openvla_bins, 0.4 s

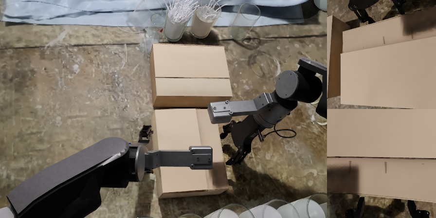R 165 101 887, -43 58 69, -13 -80 59, 70. L -31 95 830, 15 0 99, 1 100 0, 70. Camera 859, 17 -42 -89

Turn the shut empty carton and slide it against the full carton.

127 128 128 124 130 126 255 127 131 134 136 122 128 252
